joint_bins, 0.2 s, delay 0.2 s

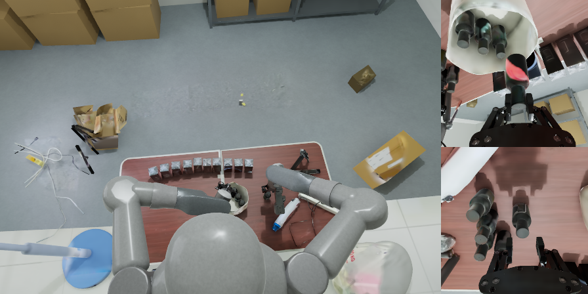R joints 82 51 -121 -92 -42 -37 42, 373 -269 119, 1 0 -100, -6 100 0, 34. L joints -82 10 112 -104 51 -15 -66, 377 -58 215, 46 -16 -87, 53 84 13, 20. Camera 51 -24 1369, 43 -1 -90, -7 -100 -2

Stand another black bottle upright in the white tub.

128 128 128 128 128 128 128 126 140 123 137 142 140 134 137 51
